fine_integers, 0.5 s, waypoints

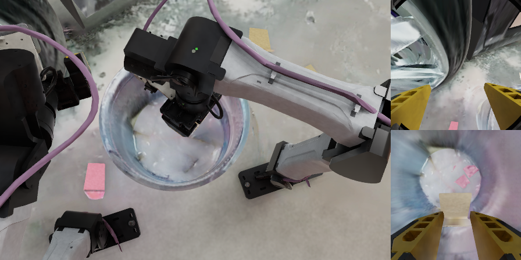R 153 -51 196, 1 4 -100, 58 -81 -3, 45. L 273 168 296, 82 -2 -57, -2 -100 1, 94. Camera -34 6 796, 25 -9 -96, -31 -95 1
15270,-5124,19629,-29590,-9499,-344,4454,27263,16793,29568,27668,-155,14546,9440

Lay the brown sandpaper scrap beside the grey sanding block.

20552,-8338,26859,-29421,-3727,-3508,2574,27262,16799,29580,27670,-154,14552,9440
